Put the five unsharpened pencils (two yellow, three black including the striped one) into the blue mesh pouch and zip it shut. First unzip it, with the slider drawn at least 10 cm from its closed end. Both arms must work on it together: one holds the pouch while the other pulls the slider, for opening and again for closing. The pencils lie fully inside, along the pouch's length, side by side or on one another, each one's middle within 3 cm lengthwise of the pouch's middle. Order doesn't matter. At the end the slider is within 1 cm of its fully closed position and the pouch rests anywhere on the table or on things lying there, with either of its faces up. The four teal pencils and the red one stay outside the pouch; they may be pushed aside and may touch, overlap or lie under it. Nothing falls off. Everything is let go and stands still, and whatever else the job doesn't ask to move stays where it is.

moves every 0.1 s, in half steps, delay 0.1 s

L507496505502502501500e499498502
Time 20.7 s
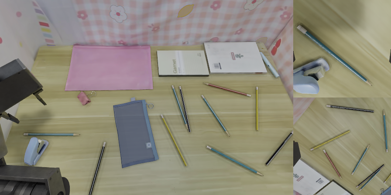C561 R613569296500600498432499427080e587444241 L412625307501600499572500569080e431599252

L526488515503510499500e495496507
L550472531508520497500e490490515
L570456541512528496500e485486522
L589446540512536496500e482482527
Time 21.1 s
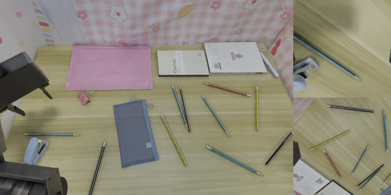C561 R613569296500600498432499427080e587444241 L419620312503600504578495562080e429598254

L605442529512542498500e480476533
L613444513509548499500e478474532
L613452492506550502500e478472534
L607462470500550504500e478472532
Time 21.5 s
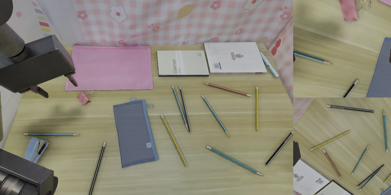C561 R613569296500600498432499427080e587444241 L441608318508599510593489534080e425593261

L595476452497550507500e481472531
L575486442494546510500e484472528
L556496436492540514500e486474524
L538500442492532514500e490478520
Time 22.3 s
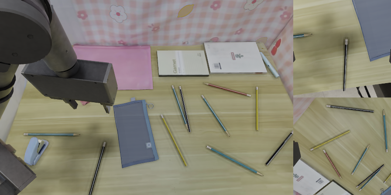C561 R613569296500600498432499427080e587444241 L465603300501600501599499487080e419584270

L502504496
L502504496
L500504496
L500504496
L501504498
L501504498
L502502496
L502502496
L502504496
L500504496
L500504496
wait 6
L502508496e502508494
L503530488e507528477
L504556474498502499500e512554453
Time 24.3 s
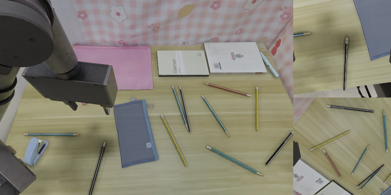C561 R613569296500600498432499427080e587444241 L465605299500600500599500487080e420586268

L505580457496504498500e518574428
L506594442e523586406
L504600426496504498500e526588388
L500598414494504498500e529584376
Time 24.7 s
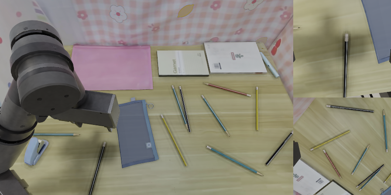C561 R613569296500600498432499427080e587444241 L465621291500600500599500485080e424600253

L496592408492500499500e528572371
L494578407493500501500e526558377
L491562415493500501500e523542391
L494546431493500501500e517528414
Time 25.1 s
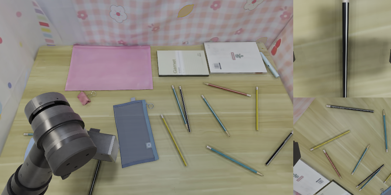C561 R613569296500600498432499427080e587444241 L463637274499600498599500484080e429613230

L496528455e511516446
L499512480e505506476
L500504494
hold
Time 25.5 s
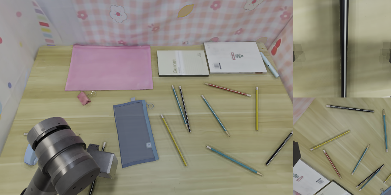C561 R613569296500600498432499427080e587444241 L462642267499600495599500484080e431616220

hold
hold
L500500500500500500460
L500500500500500500460
L500498500500500500460
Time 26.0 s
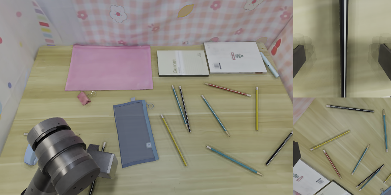C561 R613569296500600498432499427080e587444241 L462642267499600495599500484050e431617220

L500498500500500500472
L502500501500500500485
hold
hold
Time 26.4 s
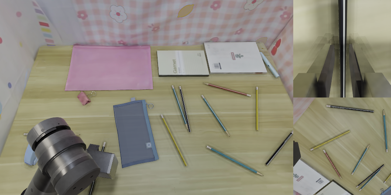C561 R613569296500600498432499427080e587444241 L462642267499600495599500484012e431617220

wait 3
L502502501
L502504501
L500504500e479500509
L500504500e476500512
L496504500
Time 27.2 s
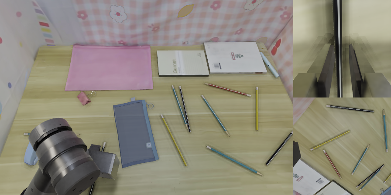C561 R613569296500600498432499427080e587444241 L463643267500600495599499484012e430616220

L498504499
L500504500
L500504500
L500506500e479498509
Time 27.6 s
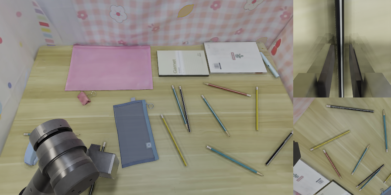C561 R613569296500600498432499427080e587444241 L463643267499600496599500483012e428616221

L498506499e477498510
L495504502
L497504501
L500504500
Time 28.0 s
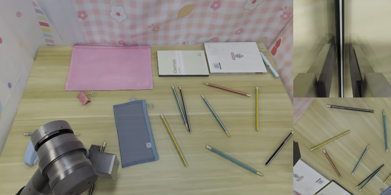C561 R613569296500600498432499427080e587444241 L463644267499600495599500483012e425616222

L500504500
L500504500
L498506499e483498504
L498506499e483498506
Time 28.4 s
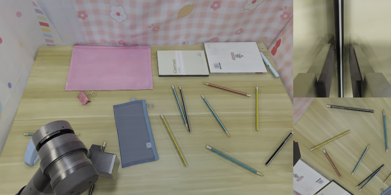C561 R613569296500600498432499427080e587444241 L463645267500600495599500483012e425616222

L497504501
L500504500
L500504500
L498504499
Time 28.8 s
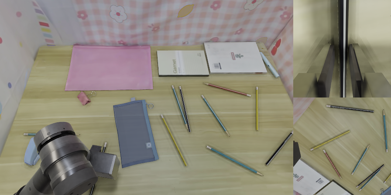C561 R613569296500600498432499427080e587444241 L463646267499600495599500483012e423616222

L498504499
L500500500
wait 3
L500500500500500500489
L500500500500500500489
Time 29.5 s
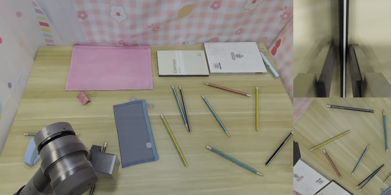C561 R613569296500600498432499427080e587444241 L463646267500600495599500483009e423616222

L500500500500500500495
L500500500500500500495
L500500500500500500495
L512474507
L526450515
L539438522
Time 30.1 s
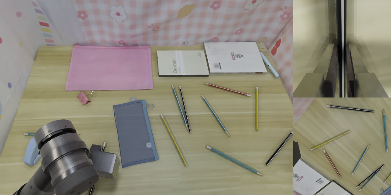C561 R613569296500600498432499427080e587444241 L464643268498600495599501483006e425615224

L539438522
L524462514e519484538
L510486506e496492520
hold
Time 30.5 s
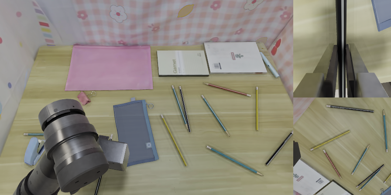C561 R613569296500600498432499427080e587444241 L470634270500600495599500484006e433612232

hold
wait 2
L512502503501496498495e506498502
L545506507502488496495e520496504
L584510510500480494495e539492509
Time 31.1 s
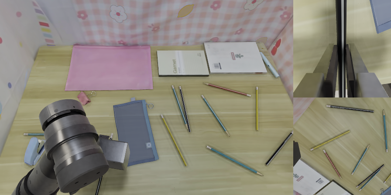C561 R613569296500600498432499427080e587444241 L472634271500600496599499486006e433612233

L619510509501472492495e556486512
L639506509502466490495e566482514
L647504504500466489495e570478513
L644500500500466489495e568476513
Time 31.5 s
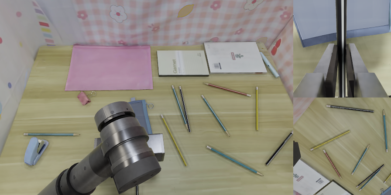C561 R613569296500600498432499427080e587444241 L497636273508600497599493510006e443609235

L628496498500470489495e560476511
L598494497499478491495e546480508
L560496496500488496495e528486505
L524498499e512494503
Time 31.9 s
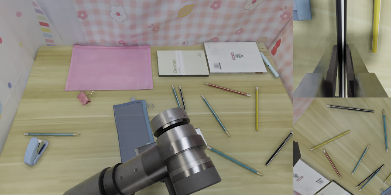C561 R613569296500600498432499427080e587444241 L520636273515599499595486529006e454605237

L504500500
hold
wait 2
L500510500
L500522500
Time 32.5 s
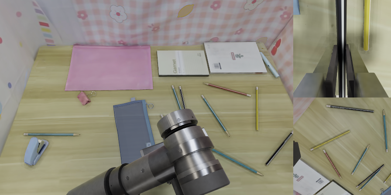C561 R613569296500600498432499427080e587444241 L522636273515599500594486530006e455604237

L500530500
L498530499
L498526499e481504505
L498526499e481504505
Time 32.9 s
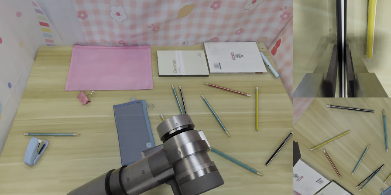C561 R613569296500600498432499427080e587444241 L523641273516599500594485531006e454605236

L496516500502500501514
L498504499500500500507
hold
hold
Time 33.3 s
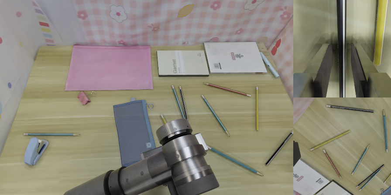C561 R613569296500600498432499427080e587444241 L522644273515599500594486530015e451606237

hold
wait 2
L496474500
L491446501
L493434501500500500514
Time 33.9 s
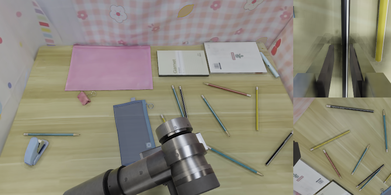C561 R613569296500600498432499427080e587444241 L521643272514599499595487530013e451606237

L493432501501500498514
L498458504e502486522
L501488503e494494515
L497500503
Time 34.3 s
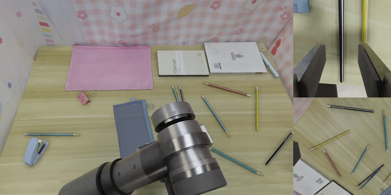C561 R613569296500600498432499427080e587444241 L520630273516599499594485530026e454603241

hold
hold
L489508521502502505500e491494516
L459526580504508512500e467476556
L416536654505514519500e435450601
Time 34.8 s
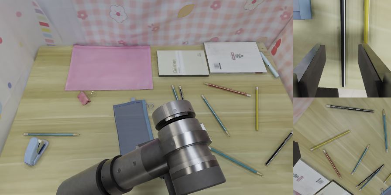C561 R613569296500600498432499427080e587444241 L519631274514599500594486530026e453602242

L374524710507510525500e414422627
L352494727507504520500e410402627
L361470700506498511500e419404603
L400466634505494504500e446432564
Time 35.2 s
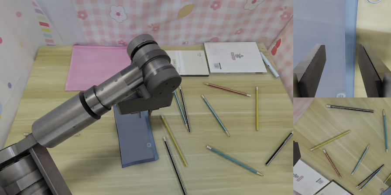C561 R613569296500600498432499427080e587444241 L495636315501600502598499520026e437587266

L455480557e476468527
L490492515
hold
hold
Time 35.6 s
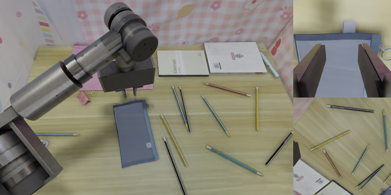C561 R613569296500600498432499427080e587444241 L486632327500600504597499522026e431579273

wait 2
L505522509e504496502
L512562524497502501500e509490506
L507572525e510488508
L499536513e505494504
L498508504
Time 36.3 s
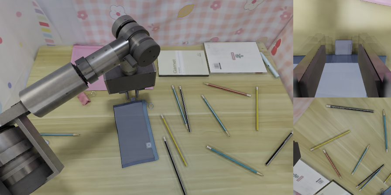C561 R613569296500600498432499427080e587444241 L487642331500600502598500522026e432578274

hold
hold
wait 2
L502502501
L502504501
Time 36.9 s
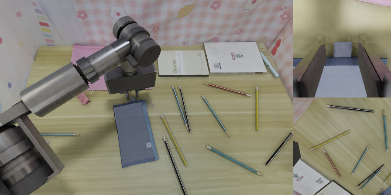C561 R613569296500600498432499427080e587444241 L488643331499600502598500522026e433578274

L501504498
hold
L500504500
L500506500
L500504500
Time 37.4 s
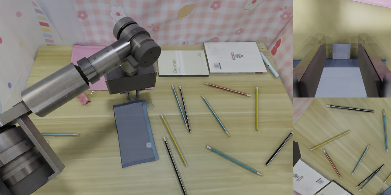C561 R613569296500600498432499427080e587444241 L488644332500600503598500522026e433578274

L500504500
L500504500
hold
L500504500
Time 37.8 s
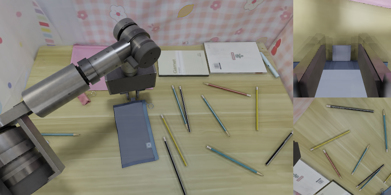C561 R613569296500600498432499427080e587444241 L488644332500600502598500522026e433578274

L500506500
L499504497
L501504498
L500506500
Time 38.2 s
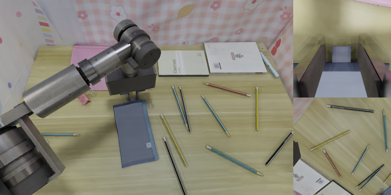C561 R613569296500600498432499427080e587444241 L488645332500600502598500522026e433578273

L500504500
L500504500
L500506500
L499504497
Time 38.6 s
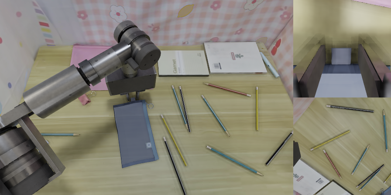C561 R613569296500600498432499427080e587444241 L488646332500600503598500522026e433578273

L499504497
L500504500
L500500500
L500500500
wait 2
L500500500500500500474
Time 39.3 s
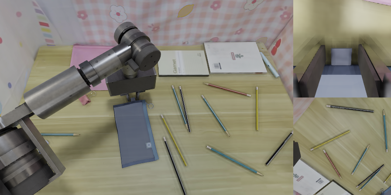C561 R613569296500600498432499427080e587444241 L488646331499600502598500522026e433579273

L500500500500500500474
L500502500500500500485
L500500500500500500485
L500500500500500500485
L500480500
L500460500
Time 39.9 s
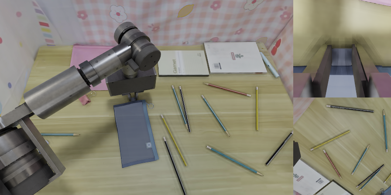C561 R613569296500600498432499427080e587444241 L488646331499600502598500522016e433579273

L502472501
L501492503
hold
hold
